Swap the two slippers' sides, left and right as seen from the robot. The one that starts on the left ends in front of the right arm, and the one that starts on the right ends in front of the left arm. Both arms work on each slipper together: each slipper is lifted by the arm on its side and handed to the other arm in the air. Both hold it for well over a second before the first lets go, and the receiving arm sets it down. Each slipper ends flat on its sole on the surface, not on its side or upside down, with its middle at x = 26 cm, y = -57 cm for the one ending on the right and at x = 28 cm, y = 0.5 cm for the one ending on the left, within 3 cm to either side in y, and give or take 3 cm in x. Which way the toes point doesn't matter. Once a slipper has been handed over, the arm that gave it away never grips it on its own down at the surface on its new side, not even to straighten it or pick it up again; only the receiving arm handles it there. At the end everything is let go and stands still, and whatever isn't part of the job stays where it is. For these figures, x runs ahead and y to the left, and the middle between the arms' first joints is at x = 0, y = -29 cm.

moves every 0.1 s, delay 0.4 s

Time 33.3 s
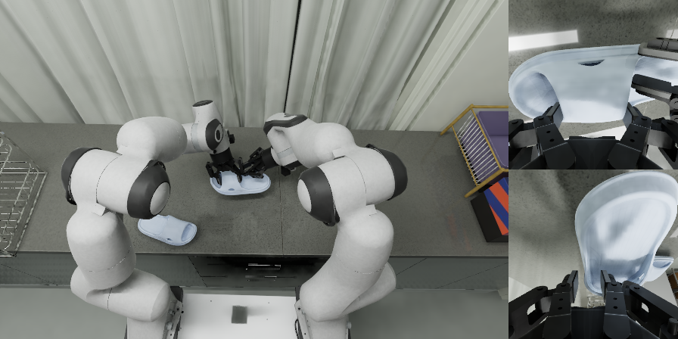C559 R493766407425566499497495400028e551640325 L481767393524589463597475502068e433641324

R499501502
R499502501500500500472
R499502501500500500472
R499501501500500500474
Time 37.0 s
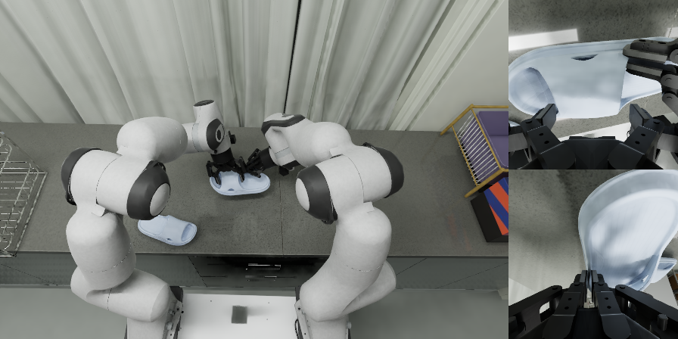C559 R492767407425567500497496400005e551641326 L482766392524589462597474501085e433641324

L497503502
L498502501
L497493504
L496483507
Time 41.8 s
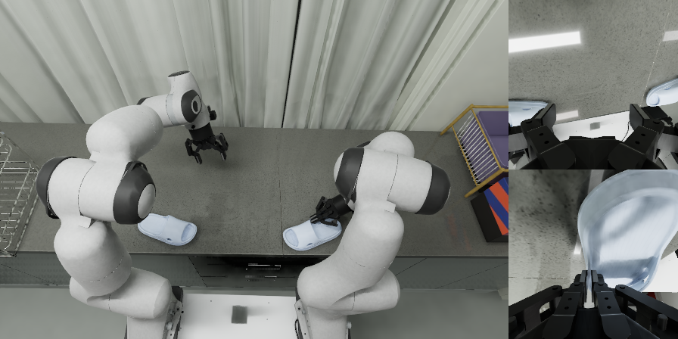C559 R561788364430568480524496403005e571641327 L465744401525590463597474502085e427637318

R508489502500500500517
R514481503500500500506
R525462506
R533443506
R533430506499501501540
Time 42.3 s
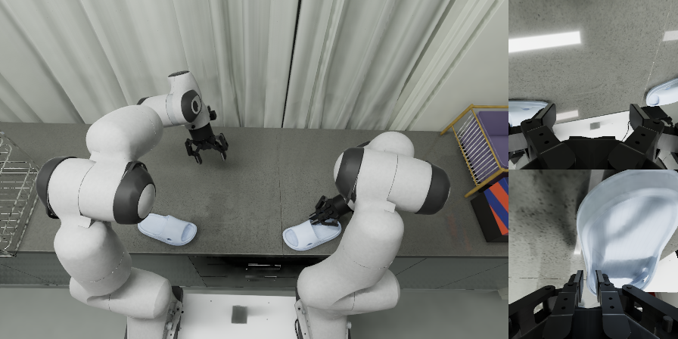C559 R561788364430568481524497403022e572641327 L465744401525590463597474502085e427637318

R531423505499501501540
R523433500500501501540
R516447495499501500540
R510466491498501500537
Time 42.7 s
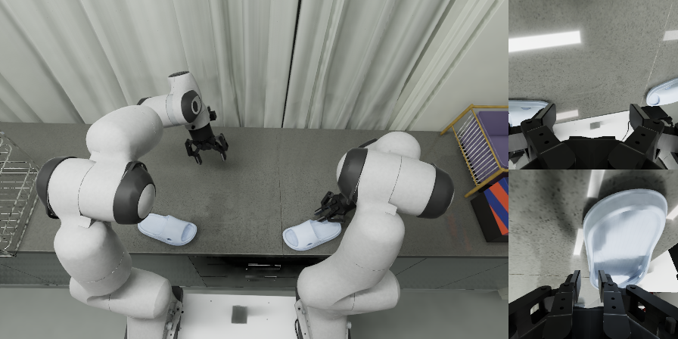C559 R569780367430569480524497403024e573639323 L465744401525590463597474502085e427637318

R506480488497500499525
R504488486497499499513
R504491486497499499500
R504491486497499499500
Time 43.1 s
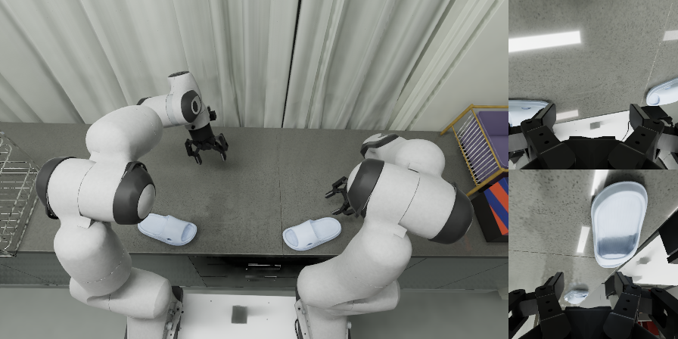C559 R574765371429568483523499403072e574635313 L465744401525590463597474502085e427637317

R504490487497499499500
R503490489
R501491493
R500493496
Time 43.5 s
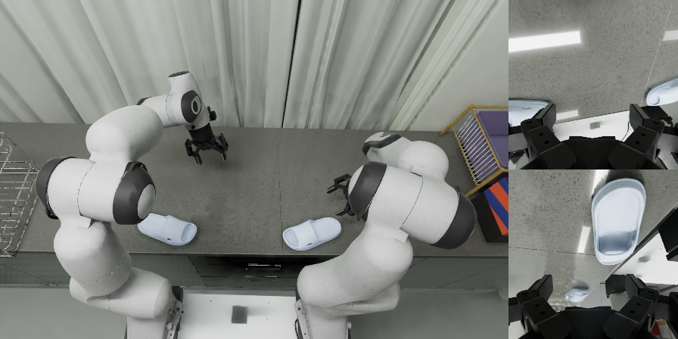C559 R575764370429569482523498403085e574634311 L465744401525590463597474502085e427637317

R498497497
R497500497
R497503498
R499503500
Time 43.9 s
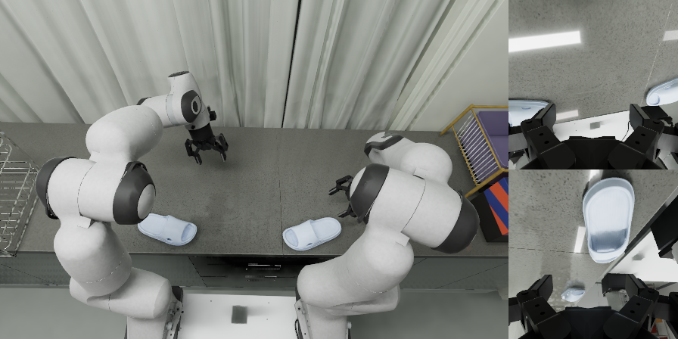C559 R576762368430568480524496403085e574634309 L465744401525590463597474502085e427637317

R501503501
R502503502
R502503502
R502503502
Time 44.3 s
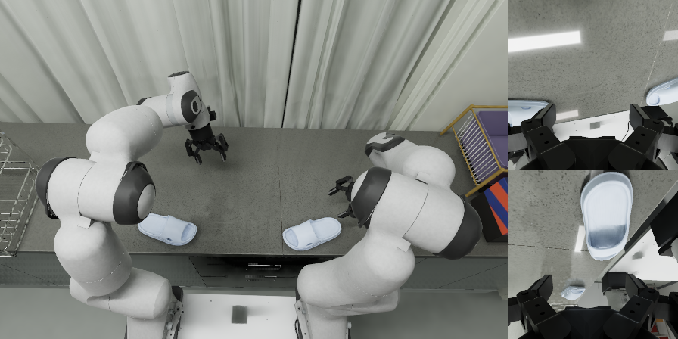C559 R575761367429568480524496403085e574633307 L465744401525590463597474502085e427637317

R502503502
R501502502
R501502501
R501502501
R500502501
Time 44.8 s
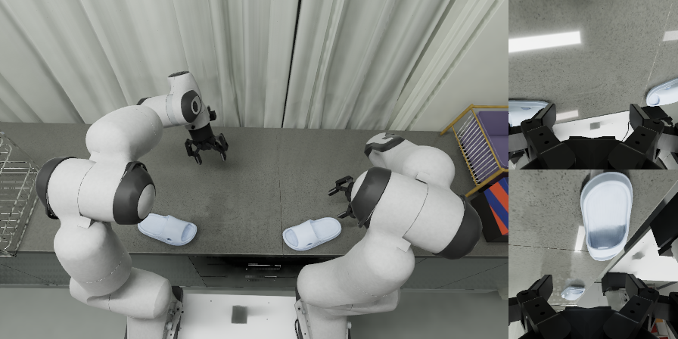C559 R575761367430568481523496403085e574633307 L465744401525590463597474502085e427637317

hold
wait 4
R501499502
R501499502
R501499502
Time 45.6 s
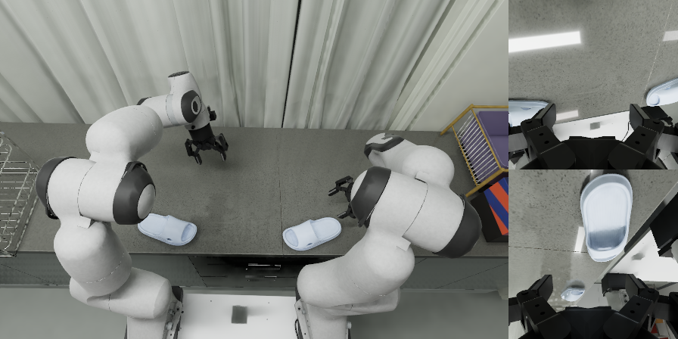C559 R575762367430569480524496403085e574633307 L465744401525590463597474502085e427637317

R500499502
hold
hold
hold
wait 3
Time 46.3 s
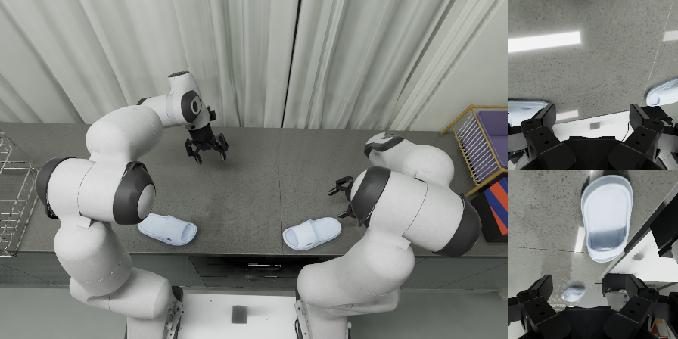C559 R575762367430569480524496403085e574633308 L465744401525590463597474502085e427637317

hold
hold
hold
hold
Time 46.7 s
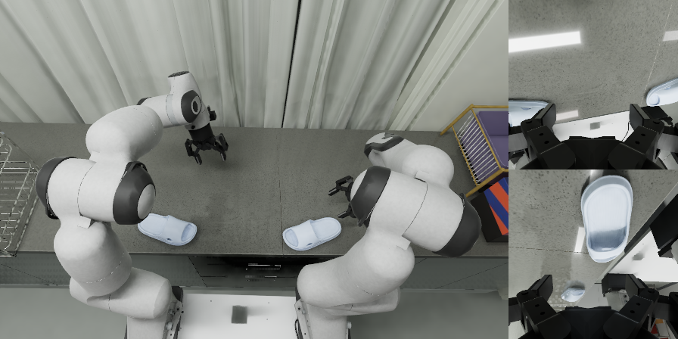C559 R575762367430569480524496403085e574633308 L465744401525590463597474502085e427637317

done
